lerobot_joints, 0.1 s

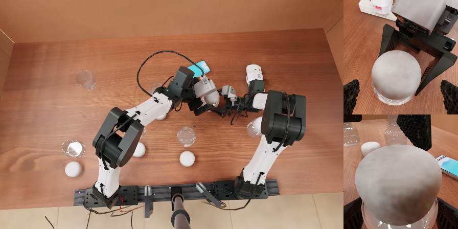R joints -14 122 57 -13 -73 -78, 371 -179 48, 29 91 -28, 95 -31 -1, 76. L joints -39 120 80 -6 31 24, 363 -147 101, 14 -78 -61, -97 -23 7, 91. Camera 4 4 930, 33 0 -94, -5 -100 -1
{"right_j1.pos": -13.7, "right_j2.pos": 122.2, "right_j3.pos": 57.3, "right_j4.pos": -13.4, "right_j5.pos": -73.4, "right_j6.pos": -77.7, "right_grip.pos": 84, "left_j1.pos": -39.2, "left_j2.pos": 120.1, "left_j3.pos": 80.2, "left_j4.pos": -6.1, "left_j5.pos": 31.3, "left_j6.pos": 24.3, "left_grip.pos": 99}

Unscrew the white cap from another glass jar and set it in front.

{"right_j1.pos": -13.4, "right_j2.pos": 122.0, "right_j3.pos": 57.4, "right_j4.pos": -14.9, "right_j5.pos": -72.8, "right_j6.pos": -79.2, "right_grip.pos": 68, "left_j1.pos": -35.5, "left_j2.pos": 129.6, "left_j3.pos": 98.8, "left_j4.pos": -25.9, "left_j5.pos": 46.6, "left_j6.pos": 47.9, "left_grip.pos": 100}
